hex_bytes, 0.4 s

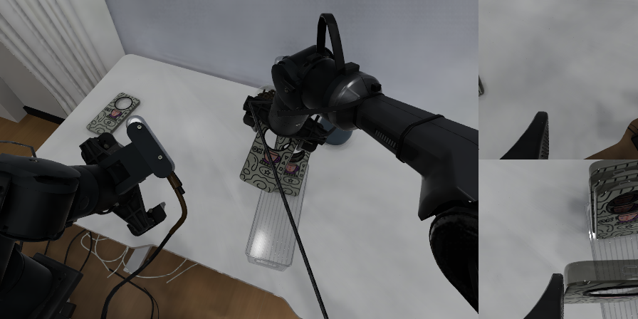R 75 457 354, -2 95 32, 90 16 -40, 80. L -158 429 239, 11 83 54, 58 39 -72, 97. Camera 713, 0 84 54, 100 0 0

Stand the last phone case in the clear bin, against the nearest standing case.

9248D595C7768AF6AF4DBAA5553BD47AC4236BA003
